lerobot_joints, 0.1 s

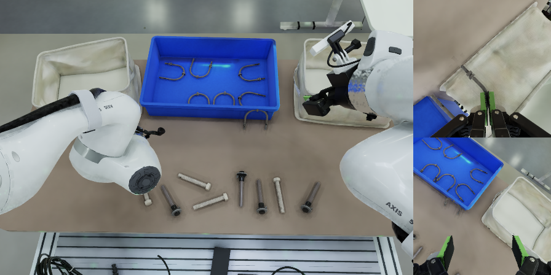R joints 14 -42 8 -151 -3 148 -12, 445 -233 291, 64 16 -75, 53 -80 28, 86. L joints 1 -9 -30 -150 93 134 90, 502 289 86, 75 45 -49, -4 77 64, 5. Camera -1 0 853, 49 3 -87, 2 -100 -2
{"right_j1.pos": 14.2, "right_j2.pos": -42.1, "right_j3.pos": 8.4, "right_j4.pos": -150.8, "right_j5.pos": -2.8, "right_j6.pos": 148.1, "right_j7.pos": -12.1, "right_grip.pos": 99, "left_j1.pos": 0.5, "left_j2.pos": -8.6, "left_j3.pos": -29.8, "left_j4.pos": -149.8, "left_j5.pos": 93.4, "left_j6.pos": 134.3, "left_j7.pos": 89.6, "left_grip.pos": 6}

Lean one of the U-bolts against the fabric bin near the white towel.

{"right_j1.pos": 14.2, "right_j2.pos": -42.1, "right_j3.pos": 8.4, "right_j4.pos": -150.8, "right_j5.pos": -2.8, "right_j6.pos": 148.1, "right_j7.pos": -12.1, "right_grip.pos": 100, "left_j1.pos": 0.7, "left_j2.pos": -7.3, "left_j3.pos": -30.1, "left_j4.pos": -149.8, "left_j5.pos": 96.2, "left_j6.pos": 132.4, "left_j7.pos": 89.3, "left_grip.pos": 0}
